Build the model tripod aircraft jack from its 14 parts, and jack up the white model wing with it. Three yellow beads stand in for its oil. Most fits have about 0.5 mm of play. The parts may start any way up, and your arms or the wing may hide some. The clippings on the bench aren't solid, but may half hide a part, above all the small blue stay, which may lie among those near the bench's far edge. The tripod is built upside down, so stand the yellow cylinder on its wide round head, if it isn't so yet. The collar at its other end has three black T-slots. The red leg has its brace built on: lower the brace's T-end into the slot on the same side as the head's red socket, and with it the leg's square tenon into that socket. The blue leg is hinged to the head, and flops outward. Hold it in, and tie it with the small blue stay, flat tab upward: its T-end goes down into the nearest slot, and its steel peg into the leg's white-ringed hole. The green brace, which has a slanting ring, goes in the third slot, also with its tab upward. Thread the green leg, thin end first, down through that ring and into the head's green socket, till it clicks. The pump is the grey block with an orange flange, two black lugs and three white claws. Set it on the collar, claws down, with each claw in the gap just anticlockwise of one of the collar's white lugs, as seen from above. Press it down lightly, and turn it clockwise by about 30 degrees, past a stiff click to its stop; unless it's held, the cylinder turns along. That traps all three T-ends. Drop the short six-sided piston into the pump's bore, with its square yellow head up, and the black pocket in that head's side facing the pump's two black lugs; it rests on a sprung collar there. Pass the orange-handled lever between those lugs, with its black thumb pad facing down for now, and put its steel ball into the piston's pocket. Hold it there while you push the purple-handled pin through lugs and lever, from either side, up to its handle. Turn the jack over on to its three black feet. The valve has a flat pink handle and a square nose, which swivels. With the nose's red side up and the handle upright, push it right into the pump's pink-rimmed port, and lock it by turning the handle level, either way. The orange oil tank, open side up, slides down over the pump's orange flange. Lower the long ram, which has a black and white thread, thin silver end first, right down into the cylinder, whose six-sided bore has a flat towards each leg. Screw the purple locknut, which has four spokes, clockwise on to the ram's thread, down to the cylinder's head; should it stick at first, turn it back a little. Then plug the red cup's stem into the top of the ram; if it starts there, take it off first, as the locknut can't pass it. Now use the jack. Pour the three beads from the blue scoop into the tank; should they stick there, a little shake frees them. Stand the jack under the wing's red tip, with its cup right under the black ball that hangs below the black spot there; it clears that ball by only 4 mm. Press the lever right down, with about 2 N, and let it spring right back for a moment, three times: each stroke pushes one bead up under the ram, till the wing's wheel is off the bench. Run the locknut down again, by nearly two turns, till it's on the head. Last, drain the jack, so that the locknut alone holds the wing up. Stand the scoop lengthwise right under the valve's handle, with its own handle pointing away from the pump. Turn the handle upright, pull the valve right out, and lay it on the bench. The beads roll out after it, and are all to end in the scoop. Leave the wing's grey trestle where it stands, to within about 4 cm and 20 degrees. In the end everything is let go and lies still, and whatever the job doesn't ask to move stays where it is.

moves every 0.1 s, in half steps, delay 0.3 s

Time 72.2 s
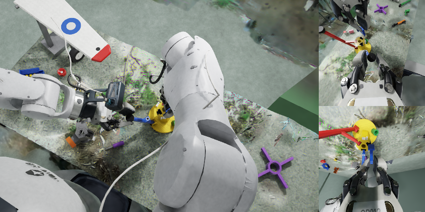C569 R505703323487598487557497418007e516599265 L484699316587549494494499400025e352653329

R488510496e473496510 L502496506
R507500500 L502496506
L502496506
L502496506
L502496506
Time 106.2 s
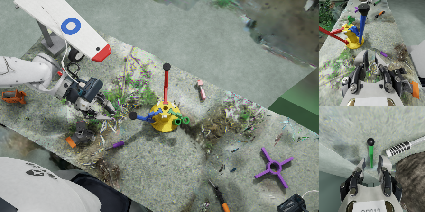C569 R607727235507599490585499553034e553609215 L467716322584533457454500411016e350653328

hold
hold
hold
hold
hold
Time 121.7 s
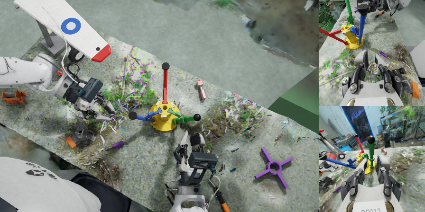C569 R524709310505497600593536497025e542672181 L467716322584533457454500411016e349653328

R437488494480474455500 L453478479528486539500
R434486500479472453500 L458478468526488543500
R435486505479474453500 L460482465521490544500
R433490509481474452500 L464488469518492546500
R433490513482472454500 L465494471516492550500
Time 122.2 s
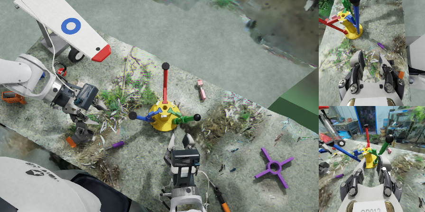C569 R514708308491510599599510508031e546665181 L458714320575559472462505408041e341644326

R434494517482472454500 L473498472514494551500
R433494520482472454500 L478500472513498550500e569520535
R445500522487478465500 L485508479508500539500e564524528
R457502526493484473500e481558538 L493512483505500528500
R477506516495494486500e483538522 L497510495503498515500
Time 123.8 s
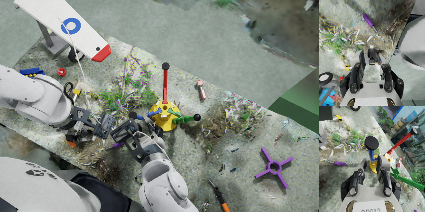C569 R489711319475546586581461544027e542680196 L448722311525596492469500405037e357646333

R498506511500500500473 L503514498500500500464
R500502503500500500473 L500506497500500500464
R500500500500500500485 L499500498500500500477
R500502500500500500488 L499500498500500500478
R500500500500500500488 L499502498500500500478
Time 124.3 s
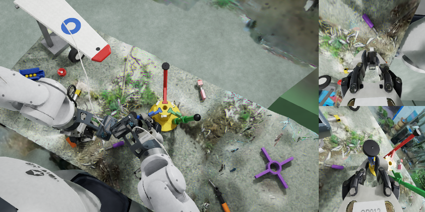C569 R488713322475546586581461544013e541682199 L448726311525596492469500405024e358648333

R500500500500500500488
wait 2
L499488498
L499480498
L502474503
L503482505
L503484505
L502490503
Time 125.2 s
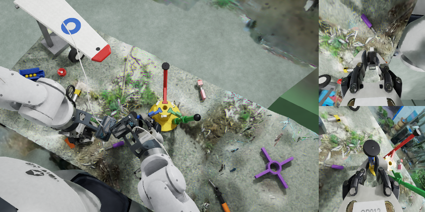C569 R488713322475546586581461544012e541682199 L448724310525596491469500405024e358647333

L502492503
L501496502
L501496504
L501498504
L502498503
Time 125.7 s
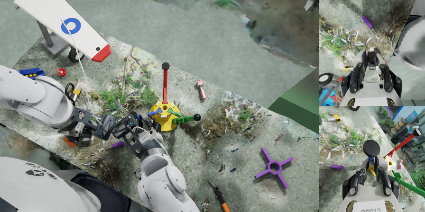C569 R488713322475546586581461544012e541682199 L448722310525596492469500405024e356646333

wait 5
L480480509491500491490
L459462522483500483490
L428442544472496471490
L411430551463494462490
L406420564462486463490
L414414566460484465490
L441400566466478470490
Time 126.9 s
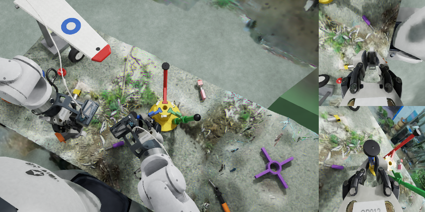C569 R488713322475546586581461544012e541682199 L439712314541588476466490406024e340638326

L464390567469472478490
L506384557474460491490
L531390551477450506490
L558396533480450514490
L570406526486450518490
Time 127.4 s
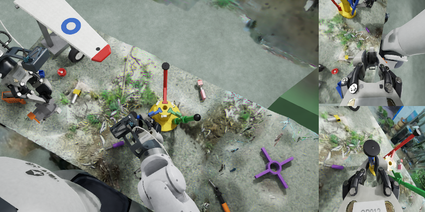C569 R488713322475546586581461544012e541682199 L426687328568562461479466408024e322626310

L583414517489452523490
L591420514490452524490
L599428511492454523490
L599438511492454523490e614518598
L602450513491452526490e639506595
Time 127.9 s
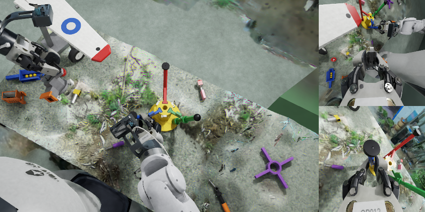C569 R488713322475546586581461544012e541682199 L441664338570570485531452418024e327624315

L607456512487452524490
L608478514489456530490
L610496520490456534490
L605536538501464543490e673302463
L611562549509470547490e706358452
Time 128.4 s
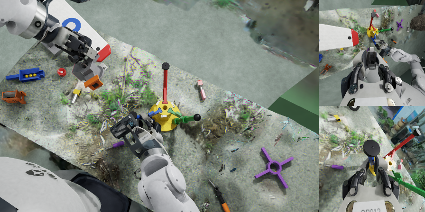C569 R488713322475546586581461544012e541682199 L466652341553584504572457446024e358621334

L602588540519490541490e693436454
L586602517518510529490
L571614496512516521490
L567618487513514518490
L561622482513508515490
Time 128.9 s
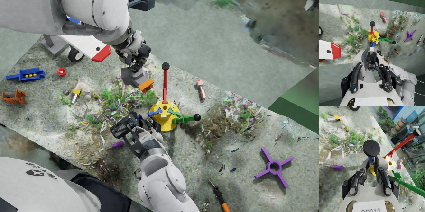C569 R488713322475546586581461544012e541682199 L492664344525596512589482458024e398594329

L557624477514506512490
L537606483510502507490e567556470
L523586491507500503490e545544478
L508546504
L498518501
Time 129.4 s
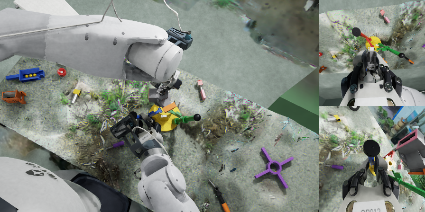C569 R488713322475546586581461544012e541682199 L509692339515597521585498448024e423606322

L498502504
L498502504
L498502504
L498502504
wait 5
L502502499500500503490
L502506496
L504508495
L500510497
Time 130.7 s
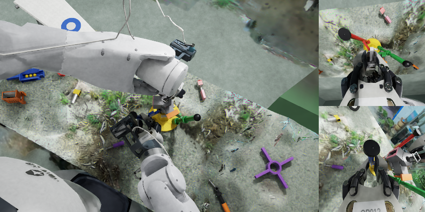C569 R488713322475546586581461544012e541682199 L510701339514596523586500448024e428611320

L500508500e509492489
L500508497e511490487
L500502503
L501502502
L502504499
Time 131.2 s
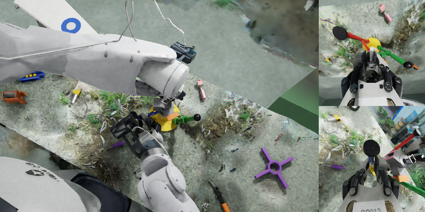C569 R488713322475546586581461544012e541682199 L511703338513597522586500449024e430612319

L502504499
L500506497
L502508499e507494490
L502508499e509494489
L500504500
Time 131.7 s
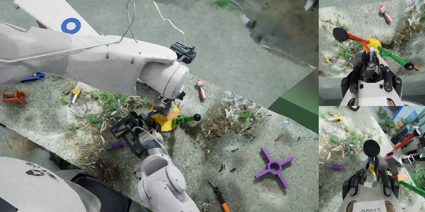C569 R488713322475546586581461544012e541682199 L511704339513596523586501448024e430611318

L500504500
L502506499
L502506499
L500500500
hold
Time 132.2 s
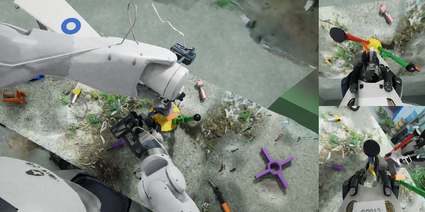C569 R488713322475546586581461544012e541682199 L511705339513596523586501449024e431611317

hold
hold
hold
L500504500
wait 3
L500510500
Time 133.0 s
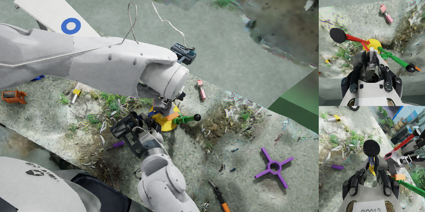C569 R488713322475545586581461544012e541682199 L511705339513596523586501448024e432611317

L500512500
L502512496500512500490
L504510492500524500490
L502506489498528501490
L501506487498528501490
L500506490500530503490
L498510494500530503490
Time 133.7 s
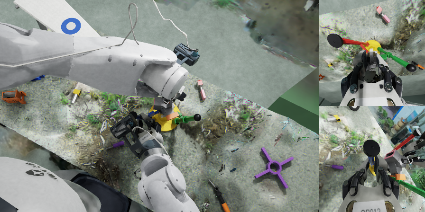C569 R488713322475545586581461544012e541682199 L513705339517596522580500440024e431611317

L498512494501528502490e494512512
L500510493501528502490e490514514
L501510487498528501490
L501510484497528502490
L498508484498530504490
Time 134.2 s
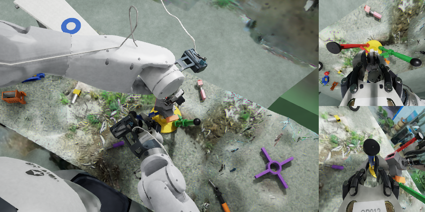C569 R488713322475545586581461544012e541682199 L514705337522596518561501421027e431610317

L498506487500530503490
L496506491500516503490e494508509
L492508496e494510509
L493510497
L495510496
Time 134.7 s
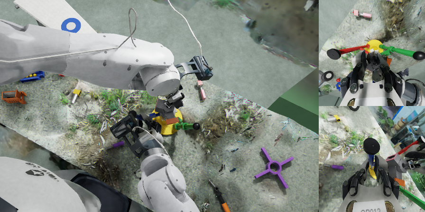C569 R488713322475546586581461544012e541682199 L516706335525596512540501408028e430610318

L500500500500500500490
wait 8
L500502500
hold
hold
hold
L500508500
L500510500
L500508497500508500490
L501506494500518500490
L500506490500522500490
L500506490500520503490
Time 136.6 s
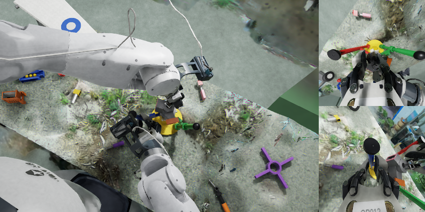C569 R488713322475546586581461544012e541682199 L516706335526596511539501408028e429611319

L499506491500520503490
L497506492500522503490e494514509
L497506495500512500490e493514510
L497508495
L495508496
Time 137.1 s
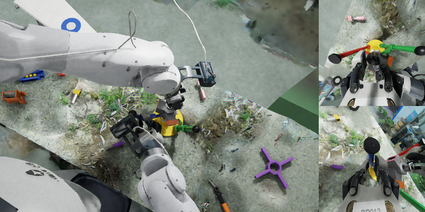C569 R488713322476546586581461544013e541682199 L517706333527596507521501402029e429611319

L495508496
L500500500
hold
hold
hold
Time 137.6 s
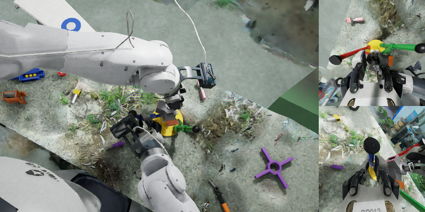C569 R488713322476546586581461544013e541682199 L517706333528596506518501402029e428612321

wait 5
L500502500
hold
hold
hold
L500508500
L500508500
L501508494502510499490
L501504492502520499490
L500504490500526500490
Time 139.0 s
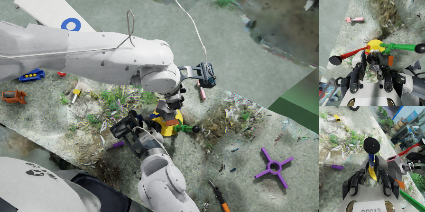C569 R488713322476546586581461544013e541682199 L517706333528596506518501402029e429613320

L499504488500526500490
L497506492501524502490
L497508495501524502490e496516508
L496508498501514502490e494516509
L494506499
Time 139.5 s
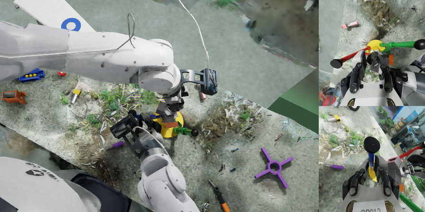C569 R488713322475545586581461544013e541682199 L518706331530596500500500400029e429613320

L494506499
L494506499
L500500500
hold
hold
hold
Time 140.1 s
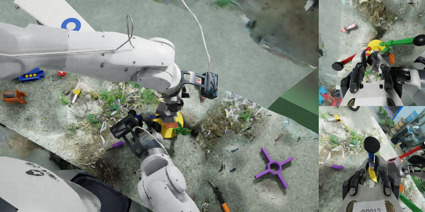C569 R488713322475546586581461544013e541682199 L518706330530596499492501400029e428615321

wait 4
R500500500500500500514 L500500500499500498514
R500500500500500500513 L500500500499500498513
R500502500500500500511 L500500500500500500511
L503496500
L503496500
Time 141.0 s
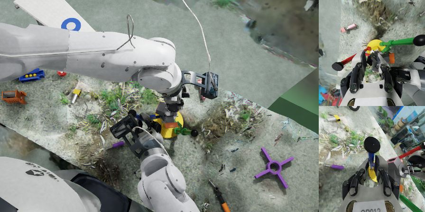C569 R488713322475545586581461544018e541682199 L518706330529596498492501400034e428615321

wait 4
R505492487 L496484501
R507486475 L491472501
R506484474 L492468503
R501490484 L497482500
R501490487 L497486500
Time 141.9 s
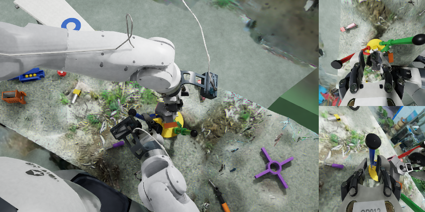C569 R489713321476546586581461544025e541681198 L518704330529596498492501400040e428614321

R502490486 L494484499
R502490486 L496482501
R502492489 L497486500e489500508
R500492490 L497488500e490502510
R501492492 L498490497
